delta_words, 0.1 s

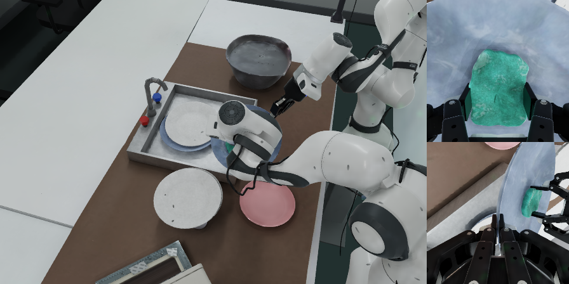R 198 939 873, -53 83 -16, -58 -49 -66, 5. L 86 994 807, 11 89 44, -56 -31 77, 57. Camera 1192, 0 77 63, 100 0 0

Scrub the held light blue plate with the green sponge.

R right 1 down 2 away 2 tipaway 0 close 5 L right 10 down 8 away 2 cw 1 tipleft 1 close 40
